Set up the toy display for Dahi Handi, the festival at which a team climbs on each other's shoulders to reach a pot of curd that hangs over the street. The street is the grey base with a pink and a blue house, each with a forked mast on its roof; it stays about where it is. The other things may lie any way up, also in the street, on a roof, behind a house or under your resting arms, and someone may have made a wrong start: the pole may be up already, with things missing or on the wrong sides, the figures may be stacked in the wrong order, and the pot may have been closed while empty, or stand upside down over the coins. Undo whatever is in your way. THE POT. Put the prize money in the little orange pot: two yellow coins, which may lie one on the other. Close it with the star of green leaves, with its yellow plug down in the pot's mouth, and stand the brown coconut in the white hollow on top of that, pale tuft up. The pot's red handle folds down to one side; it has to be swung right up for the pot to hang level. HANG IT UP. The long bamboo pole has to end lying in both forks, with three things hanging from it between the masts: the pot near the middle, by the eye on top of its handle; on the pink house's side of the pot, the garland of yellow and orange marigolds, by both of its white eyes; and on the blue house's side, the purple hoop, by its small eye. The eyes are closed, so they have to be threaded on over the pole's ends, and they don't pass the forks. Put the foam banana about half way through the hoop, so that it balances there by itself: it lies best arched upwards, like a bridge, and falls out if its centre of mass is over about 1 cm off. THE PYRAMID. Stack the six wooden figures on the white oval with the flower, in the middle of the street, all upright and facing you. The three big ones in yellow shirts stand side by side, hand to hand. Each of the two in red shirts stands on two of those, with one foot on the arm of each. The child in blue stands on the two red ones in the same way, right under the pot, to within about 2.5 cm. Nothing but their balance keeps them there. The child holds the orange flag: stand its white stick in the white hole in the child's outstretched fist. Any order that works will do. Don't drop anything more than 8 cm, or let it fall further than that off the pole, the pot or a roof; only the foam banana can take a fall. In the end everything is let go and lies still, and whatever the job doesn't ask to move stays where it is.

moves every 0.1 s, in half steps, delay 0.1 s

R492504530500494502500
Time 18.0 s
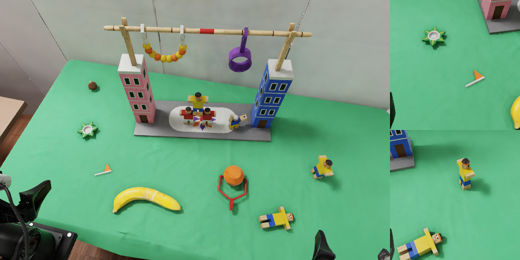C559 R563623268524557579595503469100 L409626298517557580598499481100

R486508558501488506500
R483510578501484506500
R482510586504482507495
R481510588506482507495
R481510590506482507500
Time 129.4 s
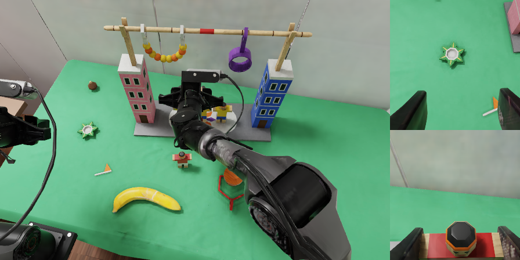C559 R493642372504550586600503493053 L409620326505574567599504488051

R502496500
R502496500
R500496500
R500496500
R500496500
R500496500
R500496500
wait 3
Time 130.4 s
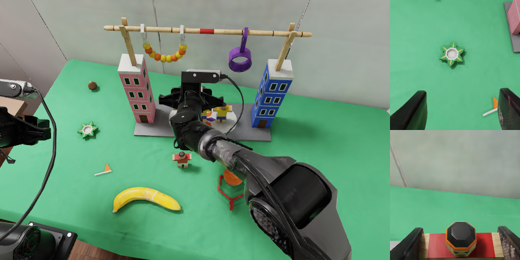C559 R493641371505550587600503493053 L409620326505574567599504488051

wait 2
R500510500
R500518500
R500518500
R500522500
R500528500
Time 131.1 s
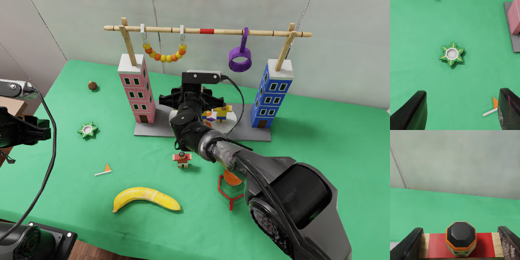C559 R493641371504549587600504493053 L409620326505574567599504488051

R500530500
R500534502
R500534502
R500530500
R500524500
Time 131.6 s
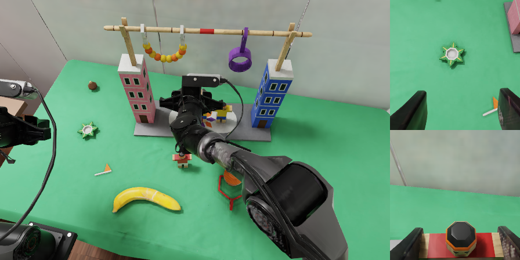C559 R493645371504549587600504493053 L409620326505574567599504488051

R500518502
R500516502
R500516502
R500516502
R500512502
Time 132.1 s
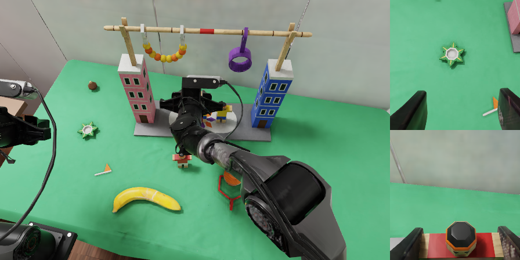C559 R493646371505549587600503493053 L409620326505574567599504488051

R500506502
hold
hold
hold
R498500500500500500526
R498500500500500500526
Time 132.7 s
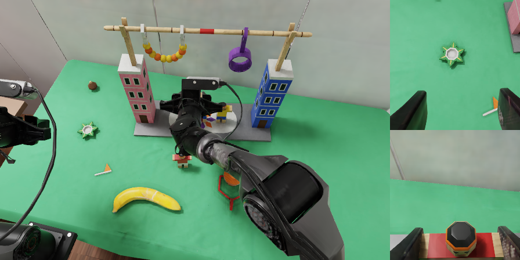C559 R493647371505550587600503493057 L409620326505574567599504488051

R500498500500500500521
hold
hold
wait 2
R500490480
R499478459
